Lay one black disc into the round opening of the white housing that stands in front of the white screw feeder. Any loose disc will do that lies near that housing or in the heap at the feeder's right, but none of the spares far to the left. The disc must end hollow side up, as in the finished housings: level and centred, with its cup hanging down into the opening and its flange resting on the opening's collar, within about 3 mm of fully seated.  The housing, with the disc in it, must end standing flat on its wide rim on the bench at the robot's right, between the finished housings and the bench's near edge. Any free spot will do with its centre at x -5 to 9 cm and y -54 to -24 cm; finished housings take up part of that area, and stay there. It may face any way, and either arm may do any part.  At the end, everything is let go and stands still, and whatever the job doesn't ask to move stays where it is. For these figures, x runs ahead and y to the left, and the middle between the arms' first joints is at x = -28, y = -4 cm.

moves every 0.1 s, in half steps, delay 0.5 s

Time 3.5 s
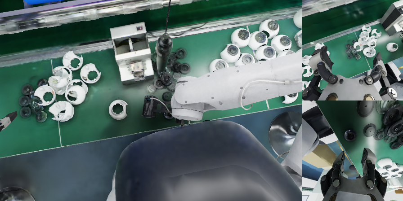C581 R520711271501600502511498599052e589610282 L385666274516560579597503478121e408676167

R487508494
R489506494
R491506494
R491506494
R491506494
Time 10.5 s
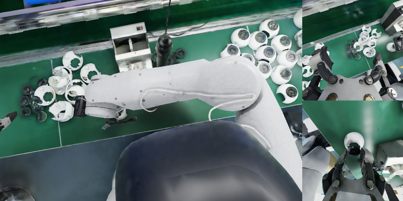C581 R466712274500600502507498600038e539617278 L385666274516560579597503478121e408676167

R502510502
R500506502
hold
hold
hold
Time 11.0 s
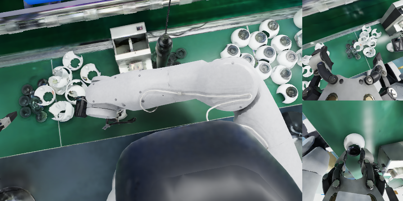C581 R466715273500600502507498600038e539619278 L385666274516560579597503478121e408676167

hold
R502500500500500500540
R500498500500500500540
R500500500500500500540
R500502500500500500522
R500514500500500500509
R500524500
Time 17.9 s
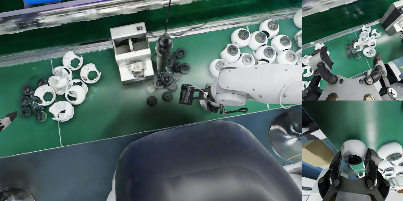C581 R553717282502600501514498599071e612605269 L385666274516560579597503478121e408676167

R506516501e508514499
R506512503e508514499
R504510501
R504510503
R504510501
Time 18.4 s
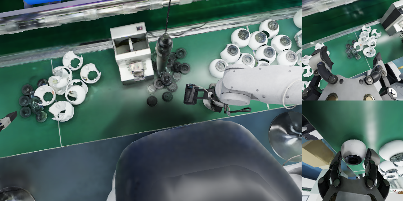C581 R555721283501600502514498599071e614607269 L385666274516560579597503478121e408676167

R504510501
R502506500
hold
hold
hold
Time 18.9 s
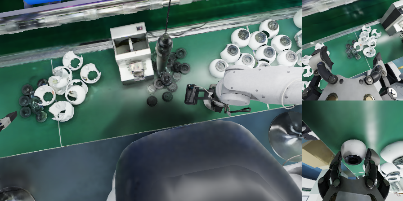C581 R556723283501600501514498599071e614609269 L385666274516560579597503478121e408676167

R500500502500502500522
R500500502500502500522
R500500500500500502515
hold
hold
hold
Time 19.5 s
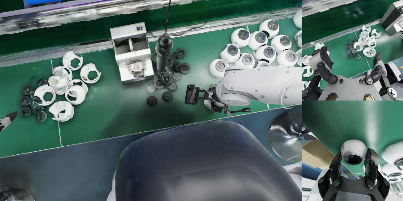C581 R556724283501600502515498599076e614609269 L385666274516560579597503478121e408676167

hold
R500480500
R500462500
R500434502
R497414504
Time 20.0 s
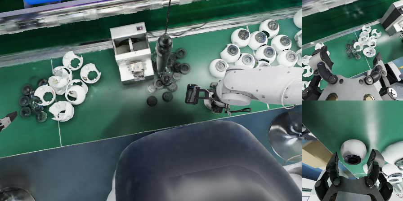C581 R556724283501600501515498599091e615608268 L385666274516560579597503478121e408676167

R497414508
R497420508
R497454506
R497484506
hold
hold
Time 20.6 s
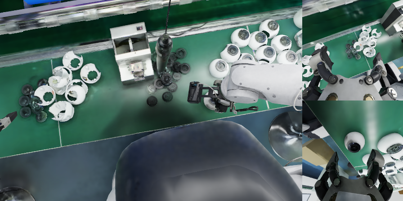C581 R557708283501600500515499599091e619604263 L385666274516560579597503478121e408676167

hold
hold
hold
hold
hold
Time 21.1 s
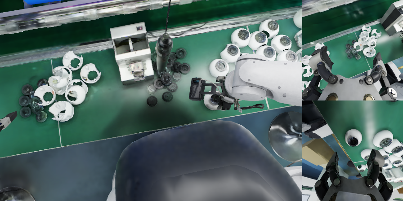C581 R556703283500600501515499599091e621601259 L385666274516560579597503478121e408676167

hold
hold
hold
hold
hold
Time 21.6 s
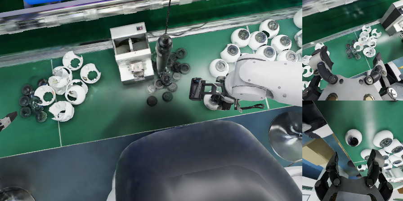C581 R556703283500600501515499599091e621601259 L385666274516560579597503478121e408676167

hold
hold
hold
hold
hold
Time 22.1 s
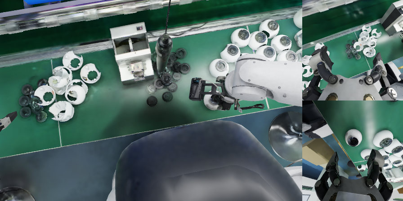C581 R556703283500600501515499599091e621601259 L385666274516560579597503478121e408676167

done
